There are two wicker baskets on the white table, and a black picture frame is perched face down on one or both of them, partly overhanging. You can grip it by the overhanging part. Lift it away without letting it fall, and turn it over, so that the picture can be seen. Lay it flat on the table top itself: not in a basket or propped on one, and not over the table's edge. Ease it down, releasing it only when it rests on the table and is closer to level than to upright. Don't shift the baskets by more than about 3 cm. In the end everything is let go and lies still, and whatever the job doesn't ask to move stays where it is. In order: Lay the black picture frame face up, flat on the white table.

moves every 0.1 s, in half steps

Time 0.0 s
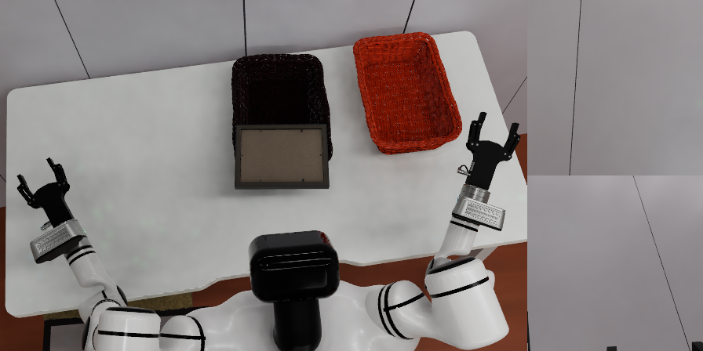C566 R621789412533459585595517472062e582775324 L379816398449490585586489550063e435780302

L529490495499504506500
L556480491499508512500
L544488487499506508500
L540492483499504508500
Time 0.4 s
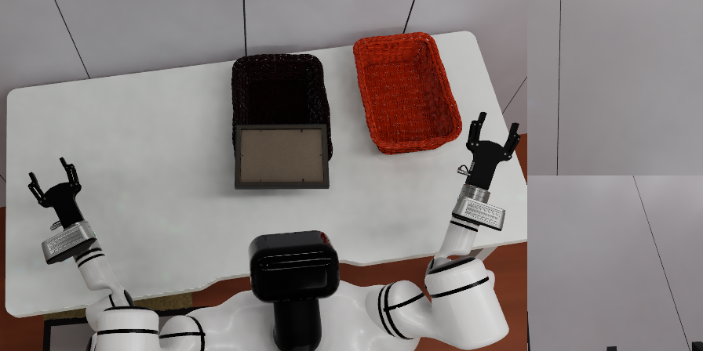C566 R621789412533459585595517472062e582775324 L387812397453486587588496547063e437781294

L558486485499508512500
L570484484498510514500
L540492485497504508500
L542494485497506508500
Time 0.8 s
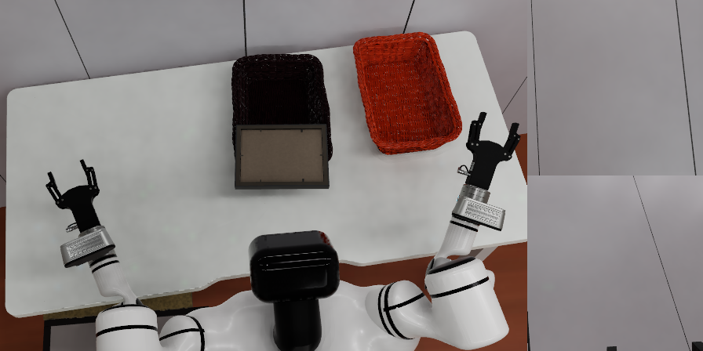C566 R621789412533459585595517472062e582775324 L399809395460484590591504541063e440782286

L557490483498508514500e500498470
L569488482498510516500e500498470
L534488486499504508500
L536492484499504510500
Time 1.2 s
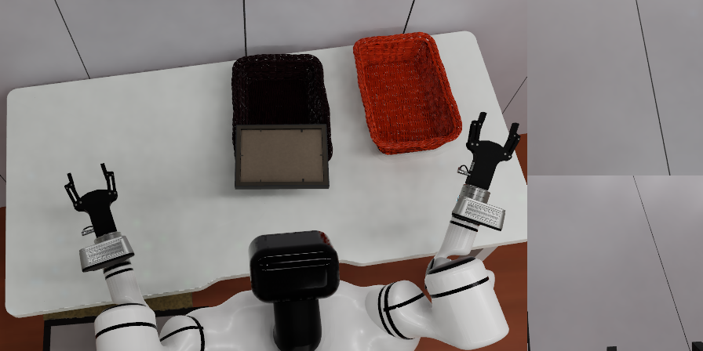C566 R621789412533459585595517472062e582775324 L410807393466482592592513536063e441782281

L558494483498508514500
L573492483498512516500
L542494487499506510500e494496487
L542496485499506510500e491496491
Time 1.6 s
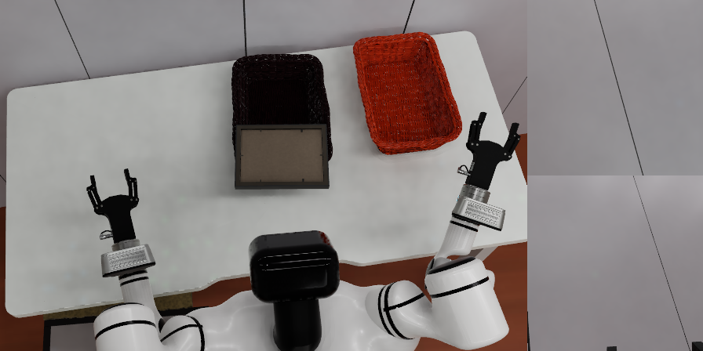C566 R621789412533459585595517472062e582775324 L422806390474480595593522530063e442782277

L552494484500508516500
L567494482500512518500
L544498487499508510500
L544500487499506512500
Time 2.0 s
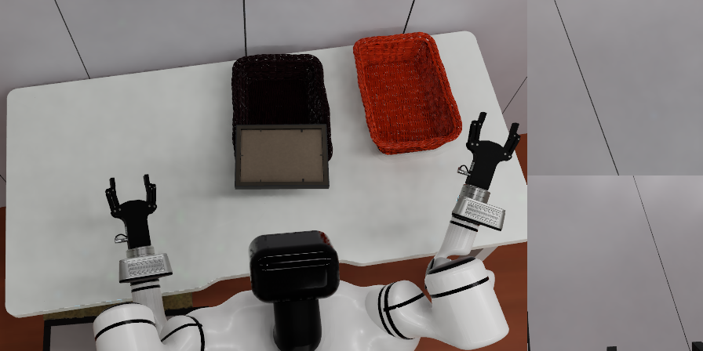C566 R621789412533459585595517472062e582775324 L433805387483478596592532524063e442781275

L560502485498510518500
L573502483498512518500e493496491
L542500487499506512500e487496494
L537500490499508512500
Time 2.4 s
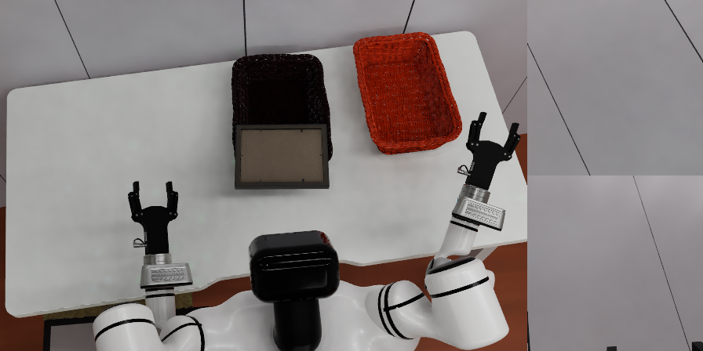C566 R621789412533459585595517472062e582775324 L445805385492478597589543517063e442781273

L556504489498512518500
L572508485497514522500
L542506489499508512500
L543508491499508512500
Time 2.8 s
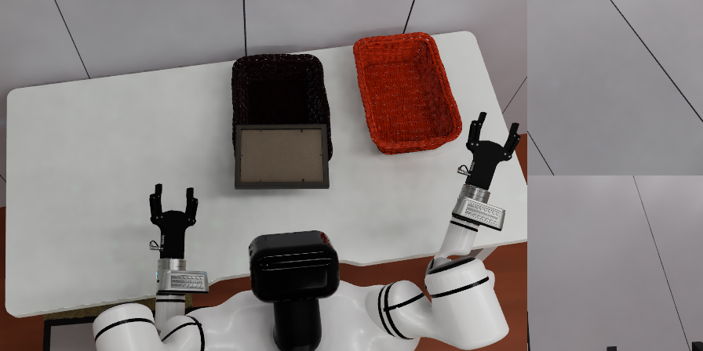C566 R621789412533459585595517472062e582775324 L456806382502479598584554510063e442780272

L558512491498512520500
L566512490498514520500e490498503
L564514490495514522500e485498504
L565514494497516526500
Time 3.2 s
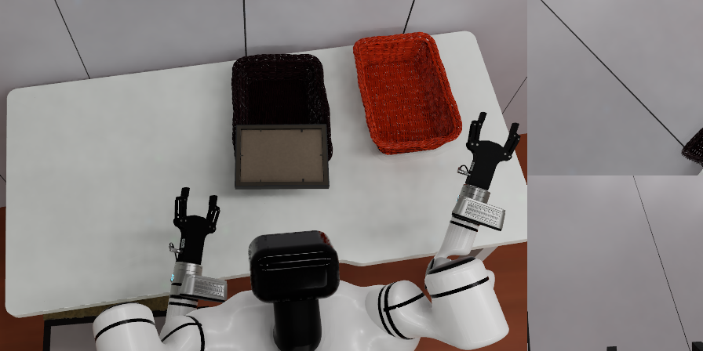C566 R621789412533459585595517472062e582775324 L468808381513482597576565502063e441780273

L553514494498514520500
L555516497497514522500
L565520498497516528500
L549514498498514518500
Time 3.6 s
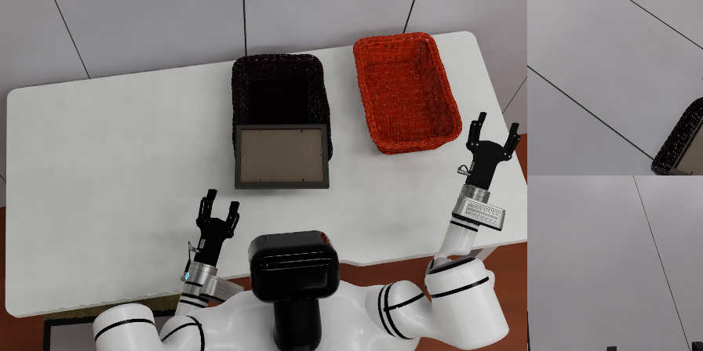C566 R621789412533459585595517472062e582775324 L482812380528488595562578492063e440780273

L547516498498514520500
L554520501497518528500
L542514501498514518500e482498514
L530512502498512516500
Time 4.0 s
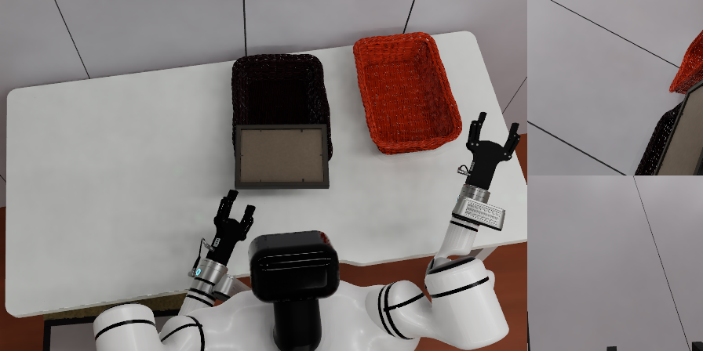C566 R621789412533459585595517472062e582775324 L491816380538495592548586485063e438780275

L532516504498512520500
L532514502498512520500
L522508501499508512500
L518508502499508510500
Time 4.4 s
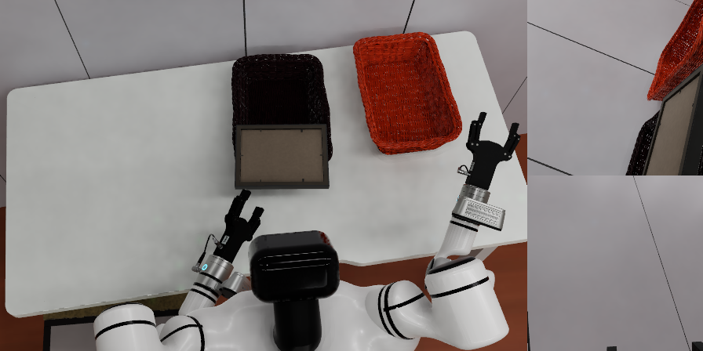C566 R621789412533459585595517472062e582775324 L496818380545501589537591480063e436780276

L518508502499508512500
L516506502501506510500
L512506501501506510500
L514508502499506510500e486498514
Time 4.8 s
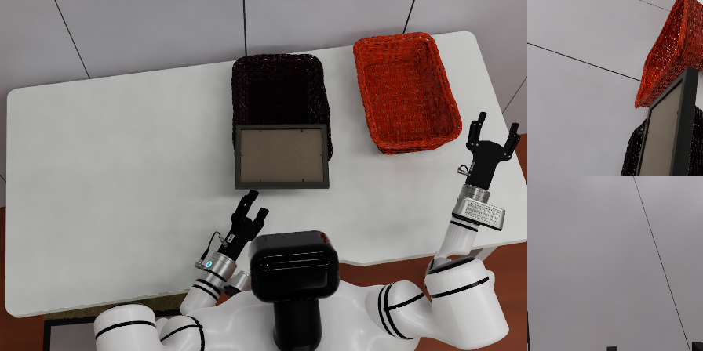C566 R621789412533459585595517472062e582775324 L499820380549505587529593479063e434780277

L514506504499506508500
L510506503499506506500
L506502503
hold
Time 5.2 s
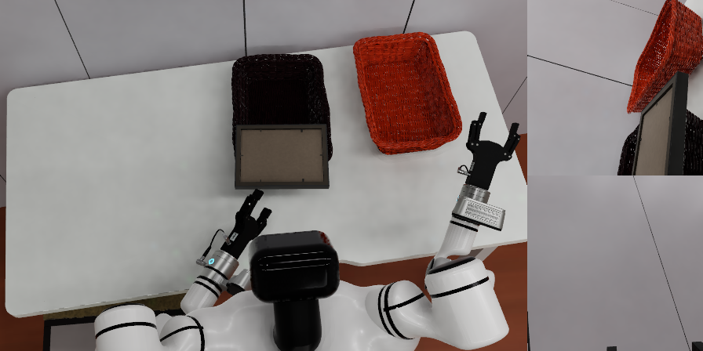C566 R621789412533459585595517472062e582775324 L501821381551507586525594477063e433779280

hold
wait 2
L505504509507500509500
L510508519514500516500
L519508528520500519500
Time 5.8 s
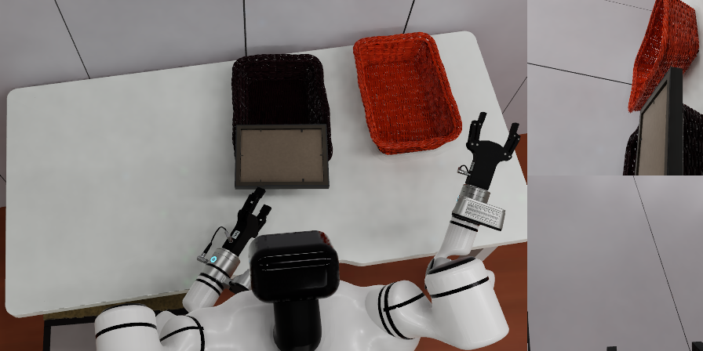C566 R621789412533459585595517472062e582775324 L502822383550505586517597484063e436781282

L522506533524500521500
L528504534520500519500
L526502531514500514500
L521500525511502509500e521504541
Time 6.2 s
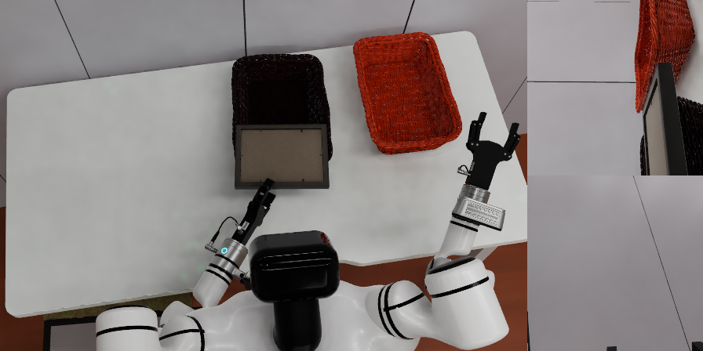C566 R621789412533459585595517472062e582775324 L506823390550501587504600497063e443783289

L518500520505502505488e512500536
L514500520502500500488
L512498516500500500492
L510498513
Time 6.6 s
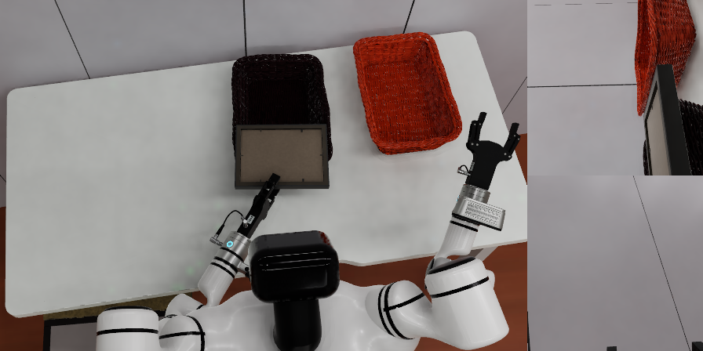C566 R621789412533459585595517472062e582775324 L508823393550500586502600498052e445783294

L505500509
L505502509500500498484
L505500511500500498484
L508498513500500500489
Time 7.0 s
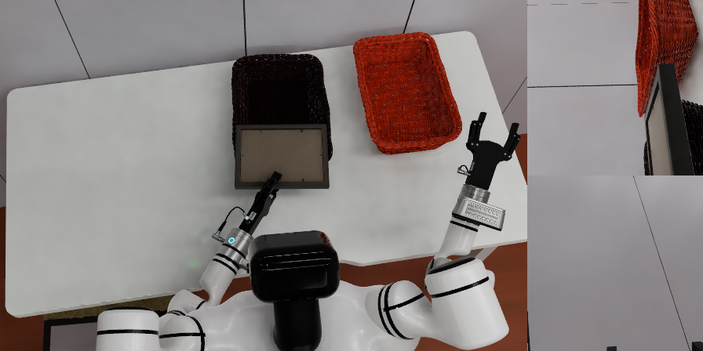C566 R621789412533459585595517472062e582775324 L509823395550500586503600499037e446783296

L505500507500500500462e500498518
L502502502500500500464e498498514
L498500502500500500478
L500496502500498498485
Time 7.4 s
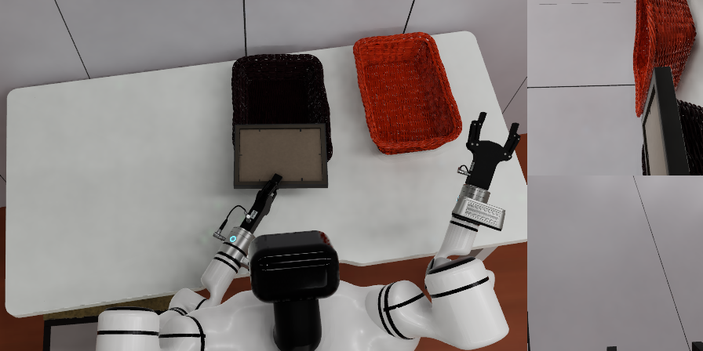C566 R621789412533459585595517472062e582775324 L509824396550501586502600498015e446783298

L502494500502500498485
L500494500502500498485
hold
hold
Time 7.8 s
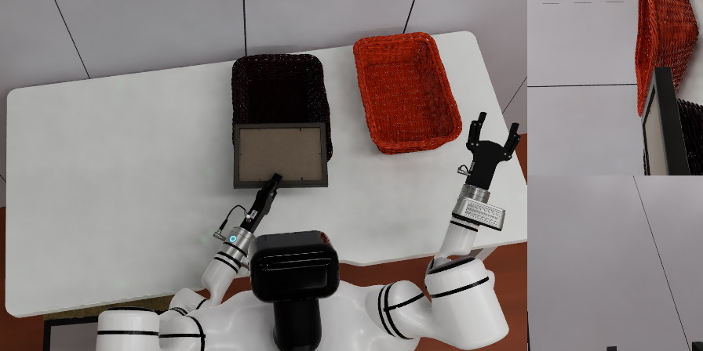C566 R621789412533459585595517472062e582775324 L509824396550500586503600499015e446783298

hold
hold
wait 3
L500482500
L500462500
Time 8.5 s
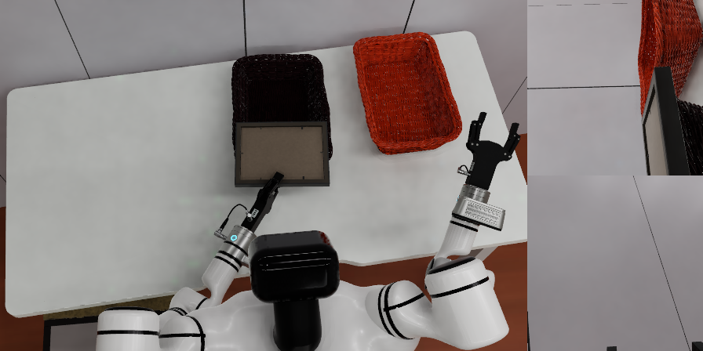C566 R621789412533459585595517472062e582775324 L510821396551499586503600499015e444783296

L490432499498498498490
L482416500495498495490
L474400497493500489490
L468400494492500487490
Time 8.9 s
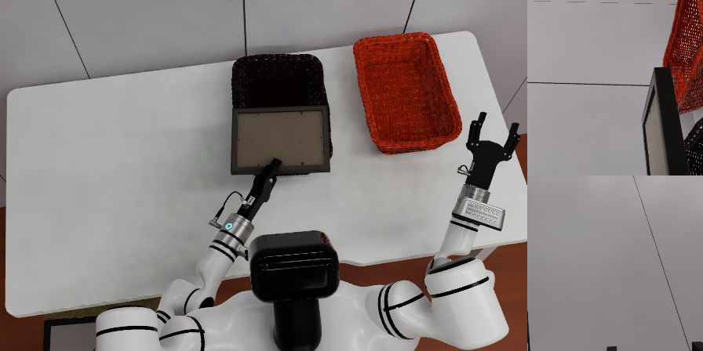C566 R621789412533459585595517472062e582775324 L508802396551499586508600496015e435781287

L461402493490500487490
L459406493490500485490
L459428493492500487490
L463446491492500487490
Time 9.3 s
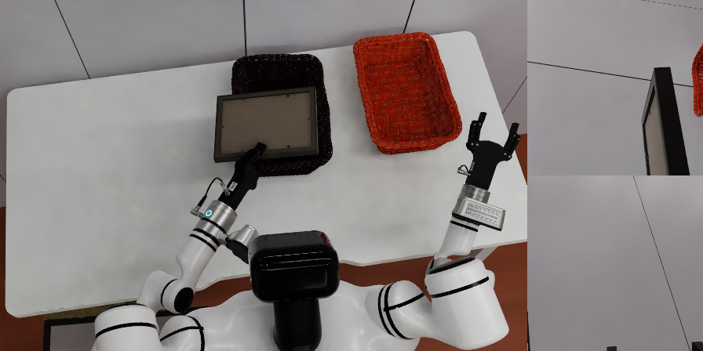C566 R621789412533459585595517472062e582775324 L500784395551499586519598490015e429778280

L478476495493500493490
L492494497
L500504498
hold
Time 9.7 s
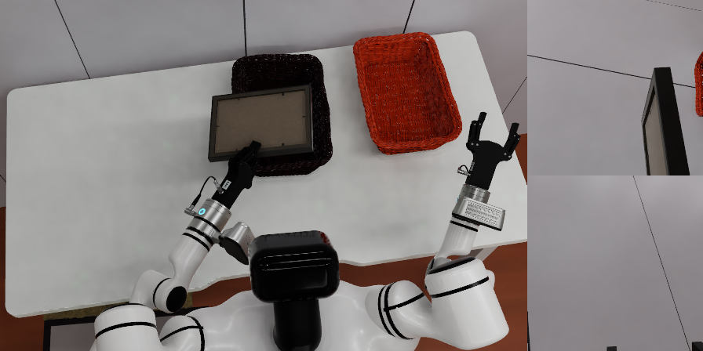C566 R621789412533459585595517472062e582775324 L499783394551500586521597487015e427777278

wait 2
L498500500485500474490
L500500500470500448490
L500500500457500426490
L500500500448500413490
